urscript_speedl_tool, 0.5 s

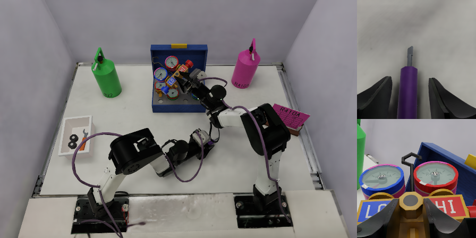R 6 710 645, -74 -27 62, 67 -28 69, 22. L 140 907 434, 82 13 55, 56 -1 -83, 34. Camera 939, 0 85 52, 100 0 0

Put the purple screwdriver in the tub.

speedl(in_tool([0.000, 0.000, 0.000, 0.00, 0.00, 0.00]), a=5) # right
rq_move(255) # right
speedl(in_tool([-0.002, 0.001, -0.001, 0.00, -0.02, 0.00]), a=5) # left
rq_move(160) # left
